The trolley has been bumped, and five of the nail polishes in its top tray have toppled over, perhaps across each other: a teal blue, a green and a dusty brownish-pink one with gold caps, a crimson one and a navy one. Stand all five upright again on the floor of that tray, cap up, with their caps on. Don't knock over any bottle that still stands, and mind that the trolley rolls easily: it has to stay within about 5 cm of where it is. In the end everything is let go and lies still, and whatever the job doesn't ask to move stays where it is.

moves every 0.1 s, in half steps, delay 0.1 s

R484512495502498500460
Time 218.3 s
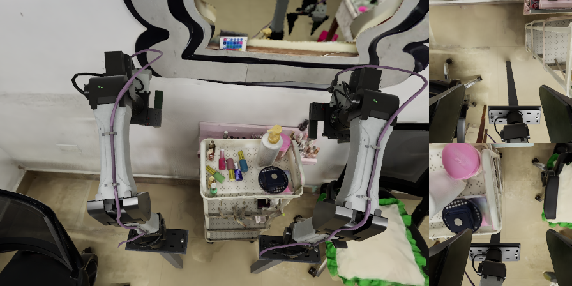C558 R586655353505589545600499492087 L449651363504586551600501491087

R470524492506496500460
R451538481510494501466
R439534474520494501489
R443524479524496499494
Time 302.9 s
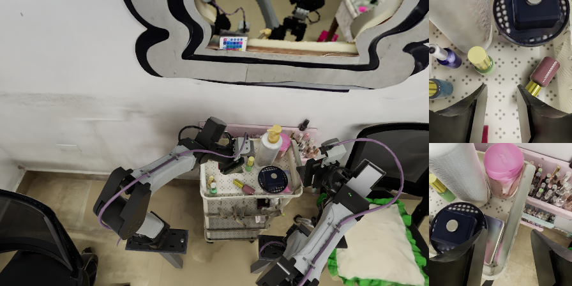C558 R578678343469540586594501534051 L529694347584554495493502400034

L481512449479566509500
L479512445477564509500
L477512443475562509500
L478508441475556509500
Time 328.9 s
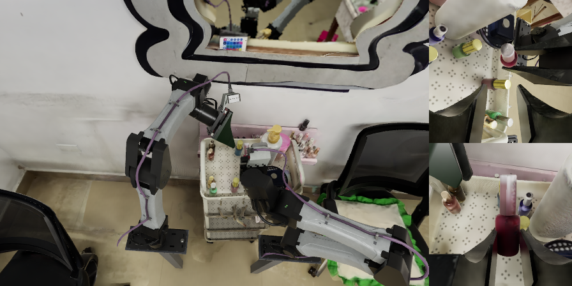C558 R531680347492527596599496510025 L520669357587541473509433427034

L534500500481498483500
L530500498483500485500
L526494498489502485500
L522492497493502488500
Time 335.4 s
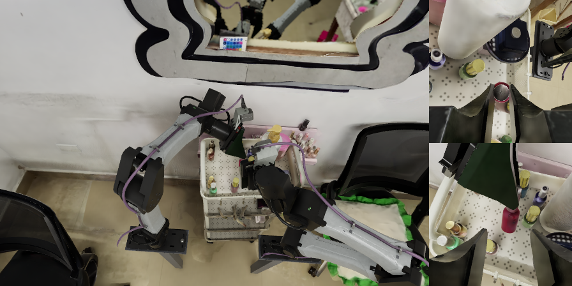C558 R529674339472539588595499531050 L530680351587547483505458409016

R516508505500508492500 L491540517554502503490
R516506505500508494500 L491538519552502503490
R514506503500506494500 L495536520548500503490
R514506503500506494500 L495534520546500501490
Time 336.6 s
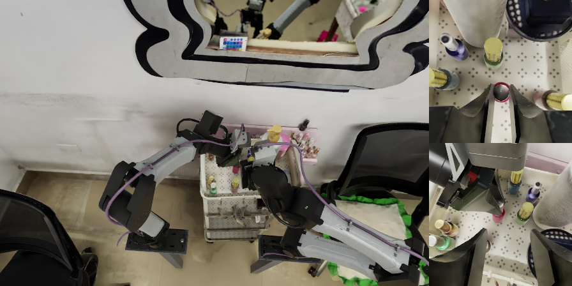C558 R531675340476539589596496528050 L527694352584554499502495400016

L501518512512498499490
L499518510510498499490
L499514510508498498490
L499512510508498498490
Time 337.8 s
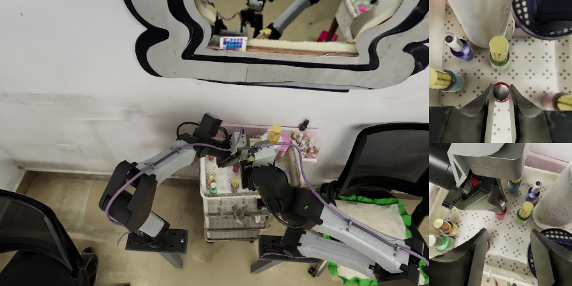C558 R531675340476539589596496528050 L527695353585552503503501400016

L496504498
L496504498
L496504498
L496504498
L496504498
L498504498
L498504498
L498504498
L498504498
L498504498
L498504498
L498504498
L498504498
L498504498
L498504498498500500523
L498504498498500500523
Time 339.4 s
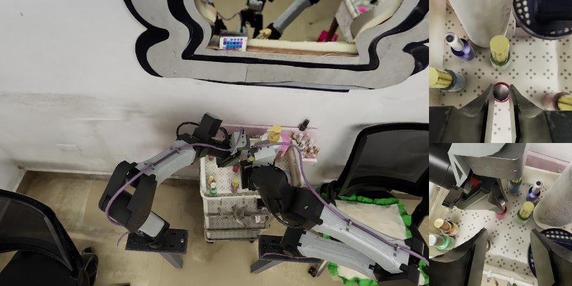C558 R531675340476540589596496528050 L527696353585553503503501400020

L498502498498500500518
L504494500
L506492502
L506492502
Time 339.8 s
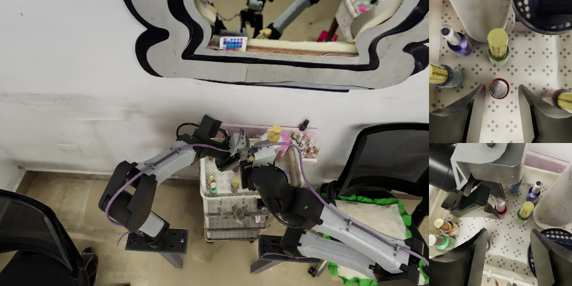C558 R531675340476540589596496528050 L526697353584554503504500400038

L506492502
L496484502
L488474499
L469466490506494496500
L453454481510488497500
L438452468514480497500
L426464462514472501500
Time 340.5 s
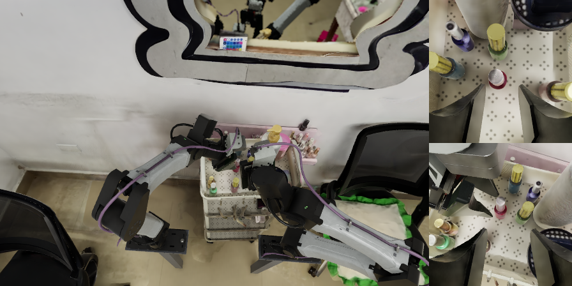C558 R531675340476540589596496528050 L521691350585551509507506400038

L440486472508474504500
L445478481496478506500
L445466489486482507500
L463454486477484509500
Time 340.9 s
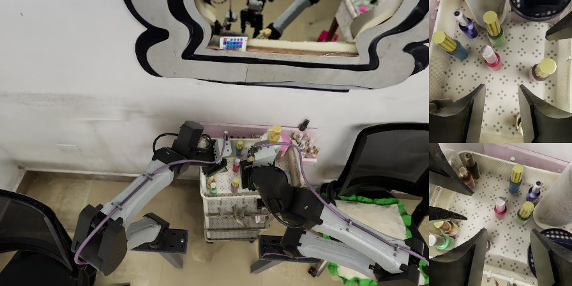C558 R531675340476540589596496528050 L512687346583552519517508402038

L489434481478490507500
L493442476482494505500
L484462471484494507500
L481490479484494507500
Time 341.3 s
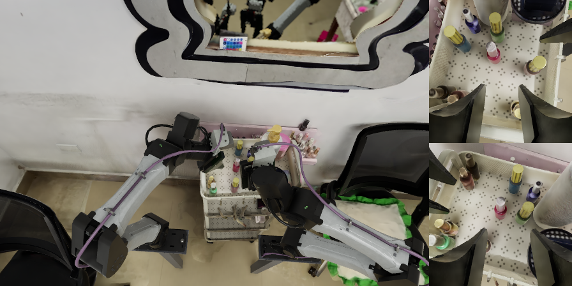C558 R531675340476539589596496528050 L510677344582555518520503402038

L485494487490494505500
L492490496496494502500
L496486500
L498484502
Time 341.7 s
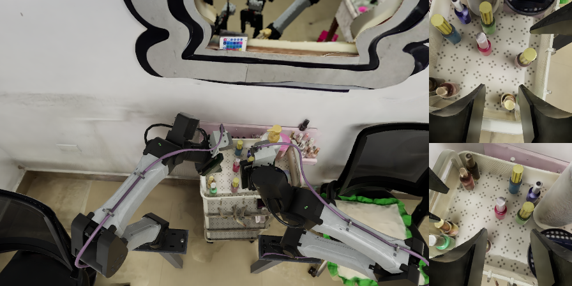C558 R531675340476539589596496528050 L509678342580557515520498402038

L496484504
L498484504
L500488504
L500494502
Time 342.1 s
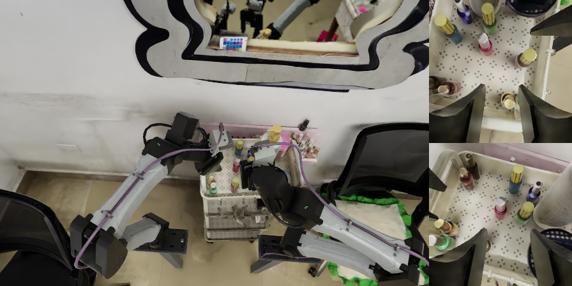C558 R531675340476539589596496528050 L509676342580557517522499402038

hold
hold
hold
hold
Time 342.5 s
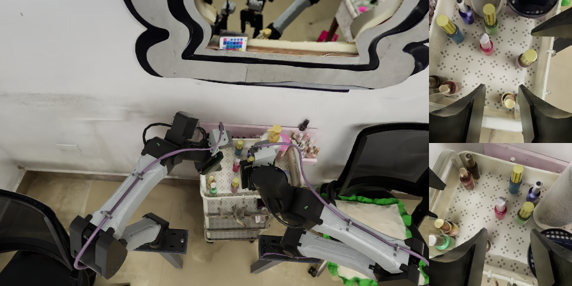C558 R531675340476539589596496528050 L509676342580557518522499403038

hold
hold
hold
hold
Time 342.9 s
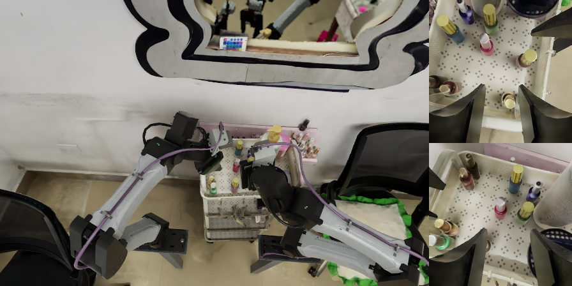C558 R531675340476539589596496528050 L509676342580557518522499403038

hold
hold
hold
hold
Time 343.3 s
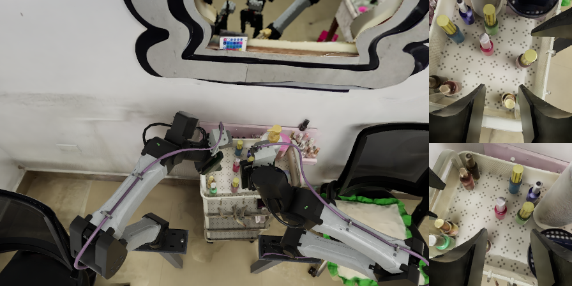C558 R531675340476539589596496528050 L509676342580557518522499403038

hold
hold
hold
hold
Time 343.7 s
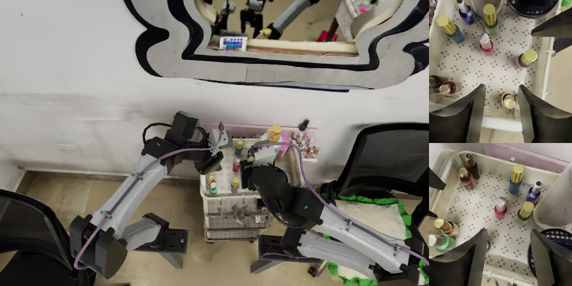C558 R531675340476539589596496528050 L509676342580557518522499403038

done
